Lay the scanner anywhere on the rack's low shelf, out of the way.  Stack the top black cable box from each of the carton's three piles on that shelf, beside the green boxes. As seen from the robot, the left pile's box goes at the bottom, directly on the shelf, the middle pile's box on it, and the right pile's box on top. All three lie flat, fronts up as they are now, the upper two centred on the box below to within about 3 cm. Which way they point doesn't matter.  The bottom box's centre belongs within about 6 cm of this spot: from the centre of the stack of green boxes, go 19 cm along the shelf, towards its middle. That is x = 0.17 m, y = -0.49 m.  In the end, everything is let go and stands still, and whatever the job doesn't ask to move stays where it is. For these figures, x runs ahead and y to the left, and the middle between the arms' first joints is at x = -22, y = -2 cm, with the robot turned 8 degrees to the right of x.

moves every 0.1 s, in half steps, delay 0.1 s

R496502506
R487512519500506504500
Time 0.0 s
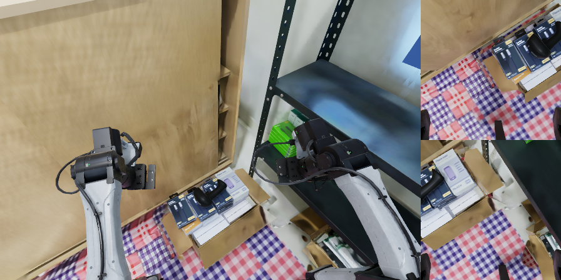C548 R563647345499590543600499505098 L442646340499590544600499503098

R472524539500512508500
R453542560497520514500
R436562573495526518500
R424580580493534522500
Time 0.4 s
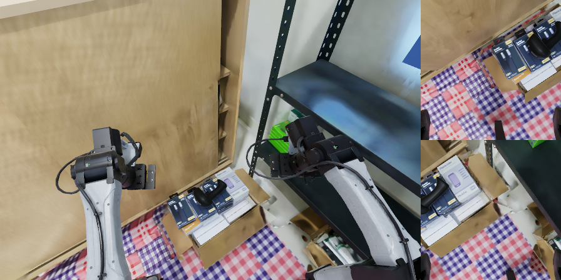C548 R558651353497590544600503500098 L442646340499590544600499503098

R412596582491540524500
R402610577491546526500
R394624571489550527500
R393636559489554527500
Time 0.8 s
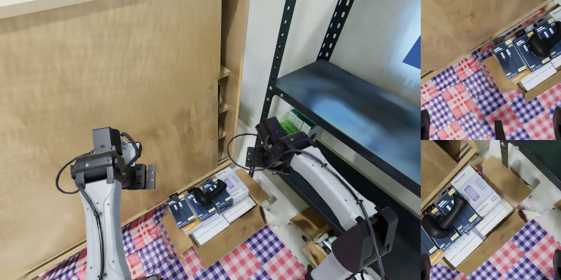C548 R542667368494590542598514484098 L442646340499590544600499503098

R393646549489556527500
R396652533487556527500
R405652519487556525500
R416646508487554523500
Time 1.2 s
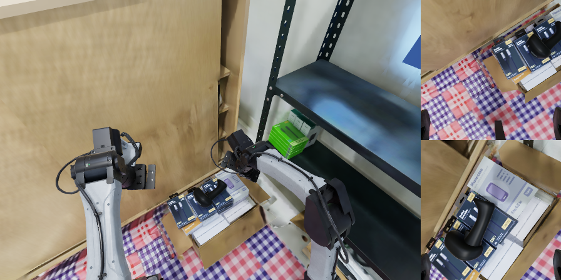C548 R523692377490591539588526461098 L442646340499590544600499503098

R426636496489550521500
R438622491489546517500
R453606486491540514500
R467584488494534510500
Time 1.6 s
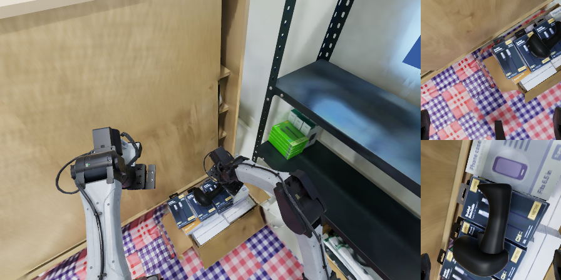C548 R509714377488592536575533442098 L442646340499590544600499503098

R482554491496524506500
R494528498498516502500
R500512500500512500500
R500510502502508500500
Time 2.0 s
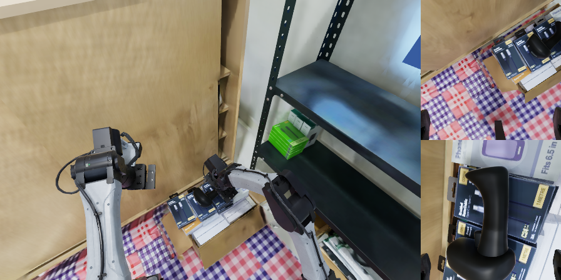C548 R506722376488593535567534434098 L442646340499590544600499503098

R500510502
R500510500
R502510500
R502510500
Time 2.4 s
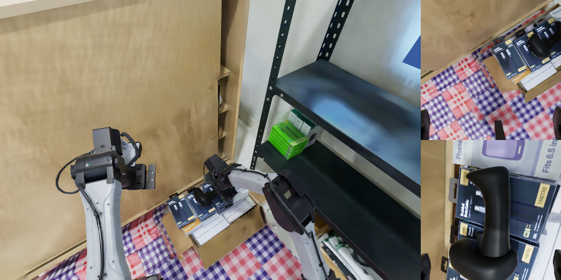C548 R506722376487593535565535433098 L442646340499590544600499503098

R502510500
R502510500
R502510500
R502510498
R502508498
hold
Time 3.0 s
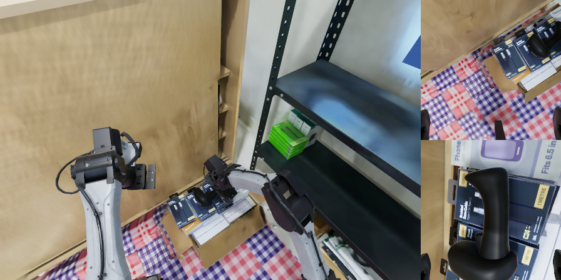C548 R506722376488593536565534432098 L442646340499590544600499503098

hold
hold
R496524504500502500461
R492546508500504500461
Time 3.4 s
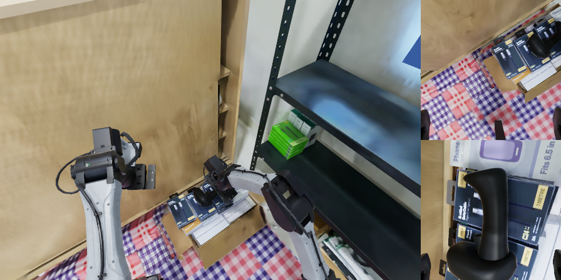C548 R506723376489592536565535432088 L442646340499590544600499503098

R490566509498504498482
R490570509498506498500
R489540511
R487522519
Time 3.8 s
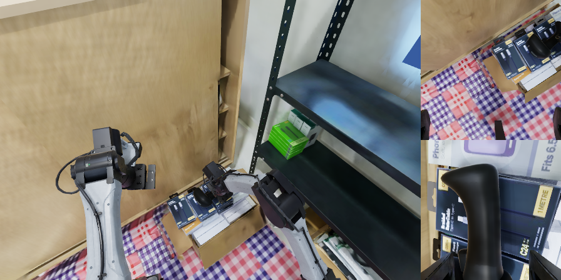C548 R506735376491594534564532430060 L442646340499590544600499503098

R483512527506502504500
R483504527506500504500
R487506525
R485502529506500504500
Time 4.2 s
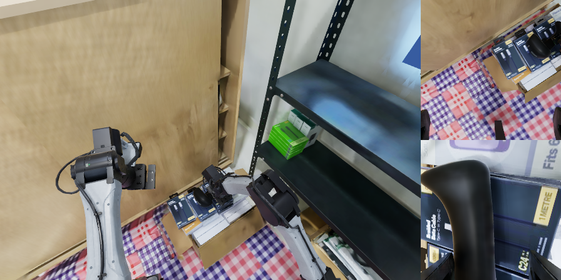C548 R505741377492594534564531430060 L442646340499590544600499503098

R485506529504500504500
R491502524
R493502522
R493506522
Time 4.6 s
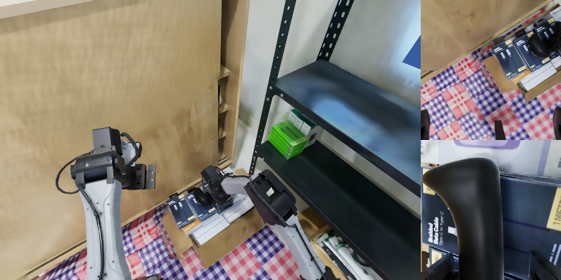C548 R504743378491593535564532430060 L442646340499590544600499503098

R493510522
R493510520
R495512518
R495508516
